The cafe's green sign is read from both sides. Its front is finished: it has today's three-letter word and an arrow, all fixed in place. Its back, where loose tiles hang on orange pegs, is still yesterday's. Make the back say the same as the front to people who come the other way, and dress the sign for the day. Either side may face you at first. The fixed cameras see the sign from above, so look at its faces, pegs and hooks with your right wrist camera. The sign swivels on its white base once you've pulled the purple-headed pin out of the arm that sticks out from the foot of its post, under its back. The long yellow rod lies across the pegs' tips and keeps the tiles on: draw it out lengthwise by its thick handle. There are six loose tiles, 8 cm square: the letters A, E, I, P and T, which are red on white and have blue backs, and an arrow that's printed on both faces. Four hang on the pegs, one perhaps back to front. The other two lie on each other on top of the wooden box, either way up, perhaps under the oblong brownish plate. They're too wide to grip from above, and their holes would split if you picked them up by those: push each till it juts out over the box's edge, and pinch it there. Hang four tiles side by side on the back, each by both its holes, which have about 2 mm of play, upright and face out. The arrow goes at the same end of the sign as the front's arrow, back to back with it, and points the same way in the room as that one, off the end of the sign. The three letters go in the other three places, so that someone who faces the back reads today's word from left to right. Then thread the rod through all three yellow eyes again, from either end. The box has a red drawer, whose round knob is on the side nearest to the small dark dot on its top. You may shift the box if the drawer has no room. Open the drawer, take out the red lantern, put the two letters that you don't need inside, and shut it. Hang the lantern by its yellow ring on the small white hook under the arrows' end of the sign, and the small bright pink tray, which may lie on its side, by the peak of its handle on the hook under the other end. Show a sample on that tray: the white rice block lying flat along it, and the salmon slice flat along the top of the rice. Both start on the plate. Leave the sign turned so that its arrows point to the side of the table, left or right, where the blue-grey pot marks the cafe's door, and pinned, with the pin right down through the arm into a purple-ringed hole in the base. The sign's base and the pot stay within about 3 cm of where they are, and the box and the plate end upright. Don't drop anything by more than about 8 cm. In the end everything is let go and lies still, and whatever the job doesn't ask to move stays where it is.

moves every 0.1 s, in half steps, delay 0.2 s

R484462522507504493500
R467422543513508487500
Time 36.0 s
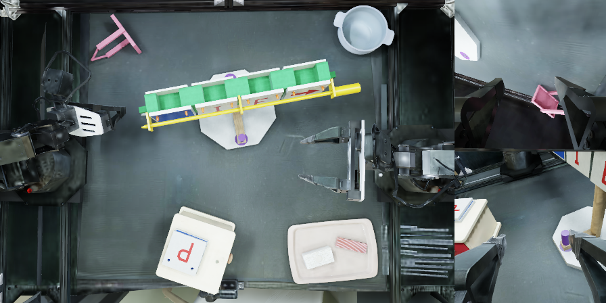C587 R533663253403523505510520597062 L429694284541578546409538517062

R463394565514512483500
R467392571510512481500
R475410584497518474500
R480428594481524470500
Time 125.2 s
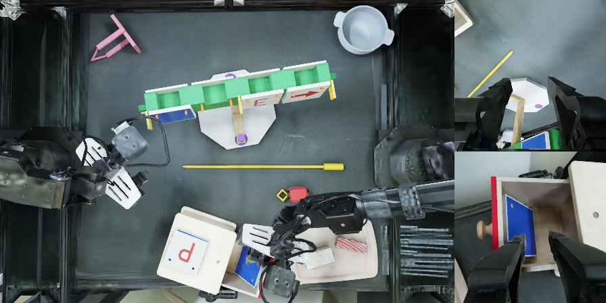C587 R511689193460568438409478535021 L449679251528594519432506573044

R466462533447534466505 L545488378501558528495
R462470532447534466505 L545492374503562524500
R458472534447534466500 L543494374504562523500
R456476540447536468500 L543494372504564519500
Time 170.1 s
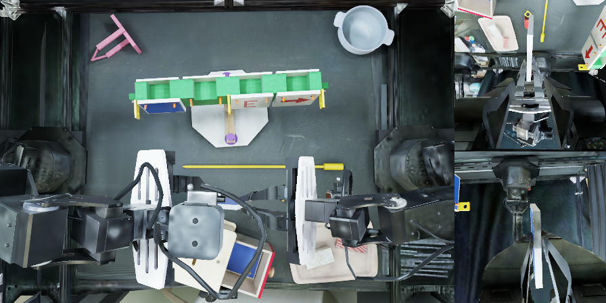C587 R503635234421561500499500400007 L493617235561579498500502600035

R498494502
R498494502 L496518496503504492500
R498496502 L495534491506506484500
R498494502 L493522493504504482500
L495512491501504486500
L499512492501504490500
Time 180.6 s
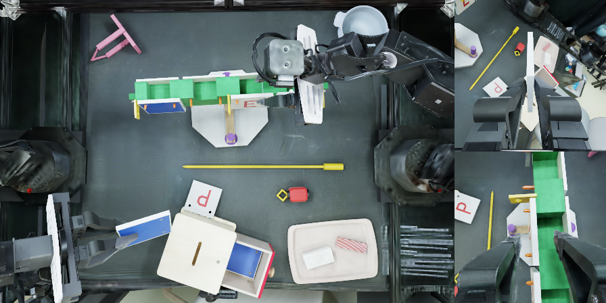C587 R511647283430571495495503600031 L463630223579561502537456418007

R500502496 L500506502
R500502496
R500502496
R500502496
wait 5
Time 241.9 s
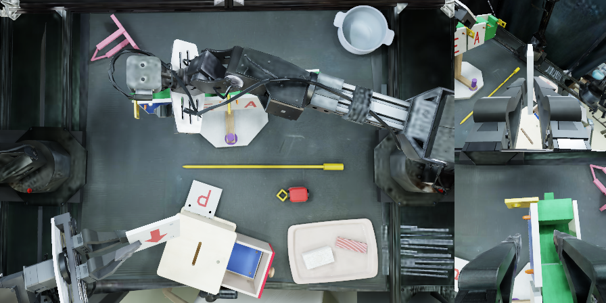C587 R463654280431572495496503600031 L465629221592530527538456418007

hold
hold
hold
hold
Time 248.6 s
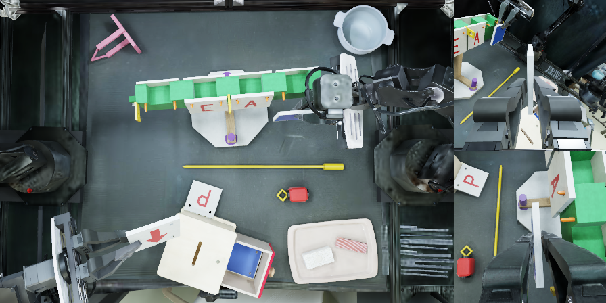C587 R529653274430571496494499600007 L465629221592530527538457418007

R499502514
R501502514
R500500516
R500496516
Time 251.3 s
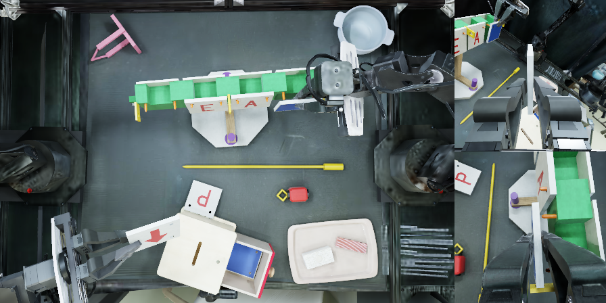C587 R529654279430572496493499600007 L465629221592530527538457418007

hold
R500500502
R500500504
R502500504
R501498506
R500500504
R500502504
R500502502
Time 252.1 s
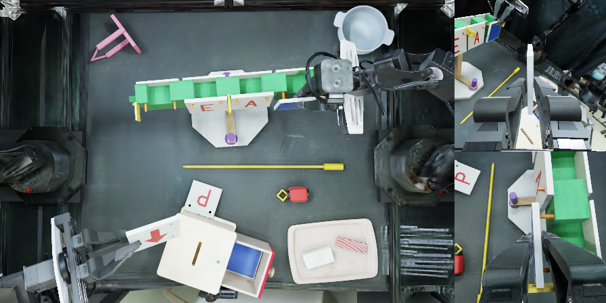C587 R529654280430572496493499600007 L465629221592530527538457418007

R502504504
R502504504
R501502508
R501502508
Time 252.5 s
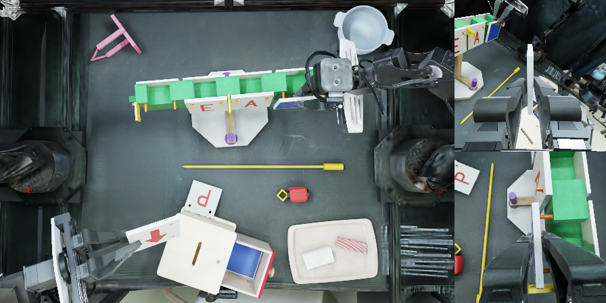C587 R529654280430572496493499600007 L465629221592530527538457418007

R501502508
R500500504
hold
hold
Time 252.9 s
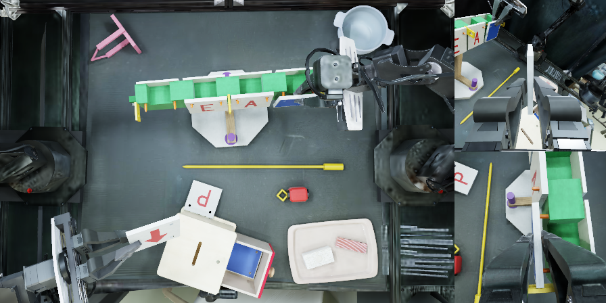C587 R529654281430572496493499600007 L465629221592530527538457418007

hold
R499500506 L539504512516498506494
R499502510500498500494 L574508528533494513494
R501502512 L602510541540492518494
R501502512 L610510546540494518494
R501502508 L610510544536500518494
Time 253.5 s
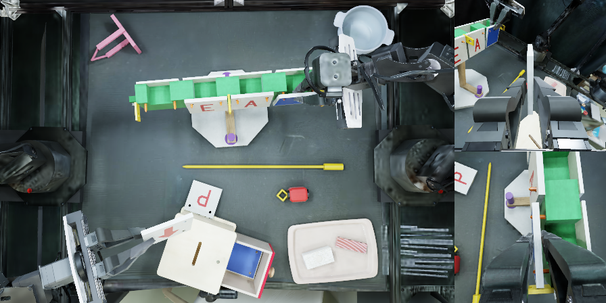C587 R529654282430572495493499600007 L472630223590531532541470414007

L608508543534504518494
R502502500498500498526 L571502529521502510494
R502502500498500498526 L535496516508500503494
R502500500500500500519 L512494501
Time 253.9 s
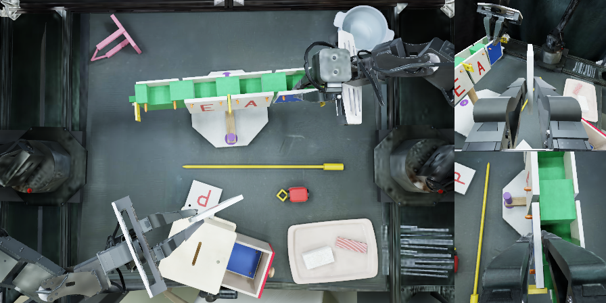C587 R529654283430572495492499600010 L490633230586533539542496409007

L506492499
L504494500
L504492500
L504492502
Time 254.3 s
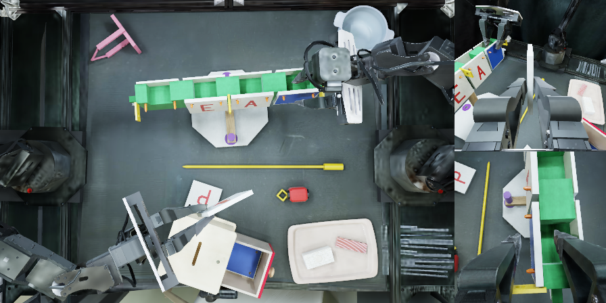C587 R529654284431572495492500600031 L492634231586533539542498409007

L504492502
L504492502
R514476499 L504492502
R526454501 L504494500
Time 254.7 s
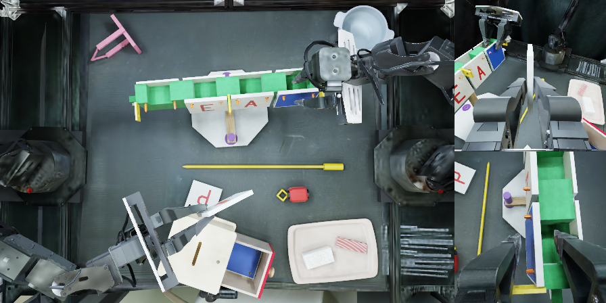C587 R529654284430572495492499600032 L492634231586533539542498409007

R523444492488510501500 L502498500
R512448483476520502500
R494460465459530504500
R480470456449538505500
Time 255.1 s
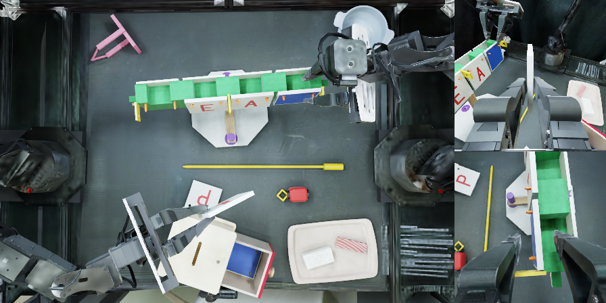C587 R532647283430571494497504600032 L493633231586533539542498409007

R475476447443538504500
R473478447443538504500
R473482449441538502500
R475486449440536500500
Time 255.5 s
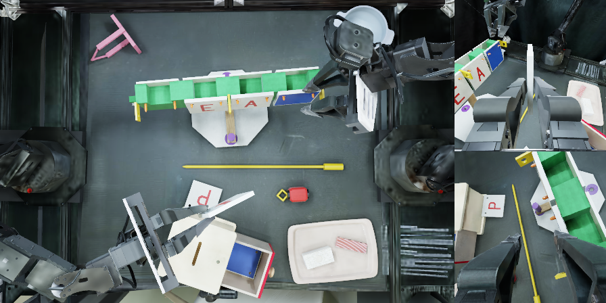C587 R530642277427567490521536591032 L493633231586533539542498409007

R477490447438534498500
R477494447438534498500
R479498448438532496500
R481500448436532493500
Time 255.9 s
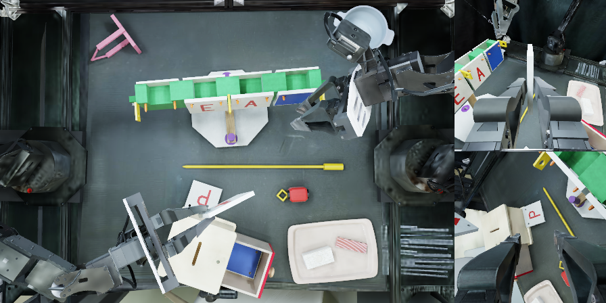C587 R525639269423562484541567562032 L493633231586533539542498409007

R483500448437530491500
R483500448437530489500
R483502450437528487500
R485504450437528485500
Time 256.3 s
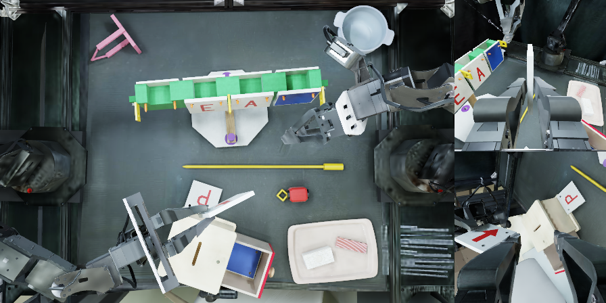C587 R522637260421557478553582519032 L493633231586533539542498409007

R487506452435528483500
R485506454435528483500
R486512456438528481500
R486516456438528479500
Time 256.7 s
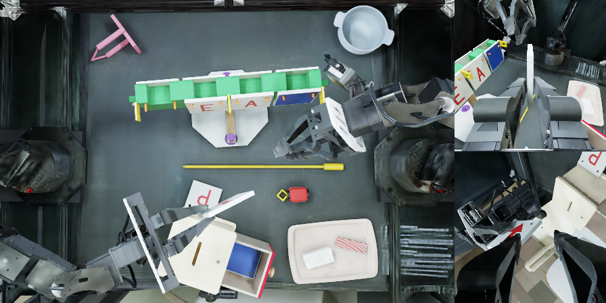C587 R519635253419552472559577474032 L493633231586533539542498409007

R486520460438528478500
R486524462438526478500
R485532468438526476500
R483536470438526476500
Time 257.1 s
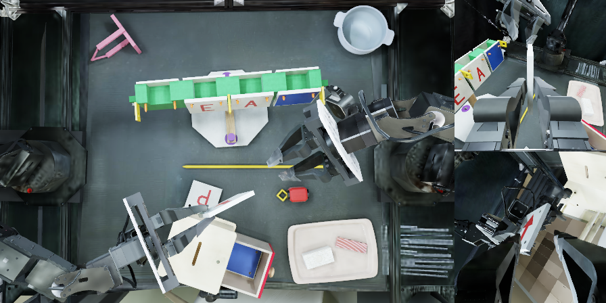C587 R517635247419549468557555439032 L493633231586533539542498409007

R485542474436526475500
R484546476436526475500
R490538483460516482500
R497526488483506488500
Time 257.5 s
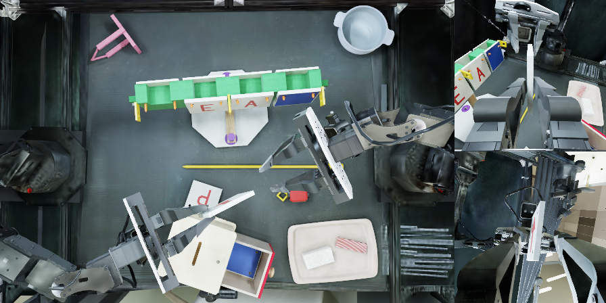C587 R513639243418545464546513412032 L493633231586533539542498409007

R501518490495500493500
R503516492
R503516490
R503516490
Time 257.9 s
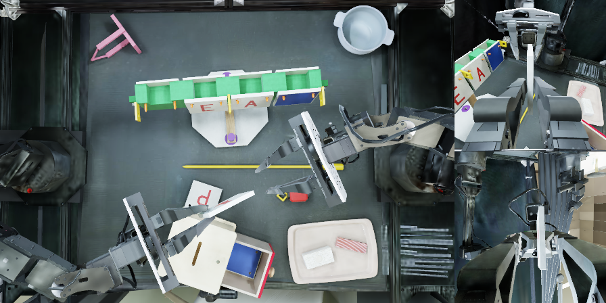C587 R512640242418544463541500409032 L493633231586533539542498409007

R503516490
R503516490
R503516490
R503516490
R503512494
R502508496
R502504498
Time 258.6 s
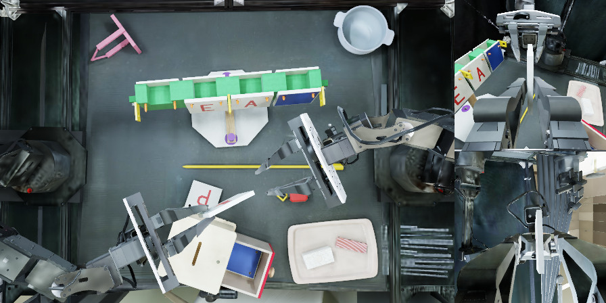C587 R512642241419544462542499409032 L493633231586533539542498409007

R502504498
hold
R485498486498498502500
R474494477496498504500
R474492477498498504500
R473482485
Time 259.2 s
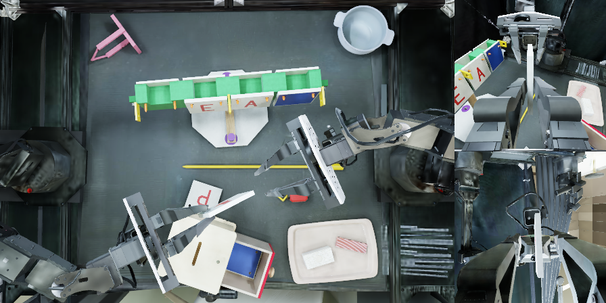C587 R511643240419545461542497409032 L493633231586533539542498409007

R473478489
R475478491499500506500
R483480494
R484480494
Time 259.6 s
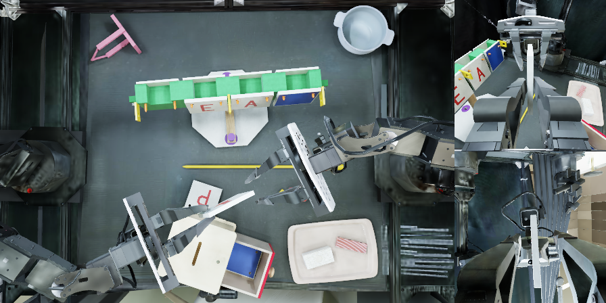C587 R508643237419544461543497410032 L493633231586533539542498409007

R483480494
R481480492
R481480494
R484482494
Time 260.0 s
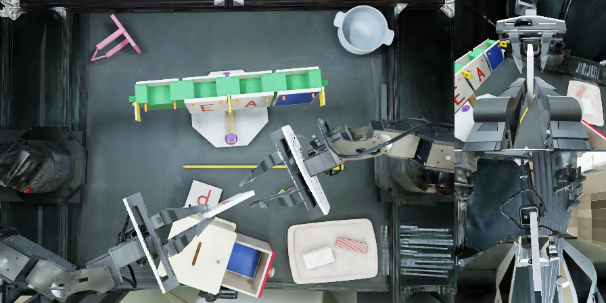C587 R505642236419543460543497410032 L493633231586533539542498409007

R488482499
R492484501
R494484499
R494484499
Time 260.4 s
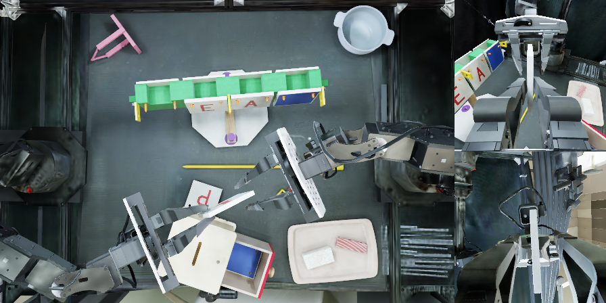C587 R503641235419543460543497410032 L493633231586533539542498409007

R494484499
R496486502
R496484500
R496484500
R496484500
R496484500
R496484500
R496484500
R498488502
R498488502
R498488502
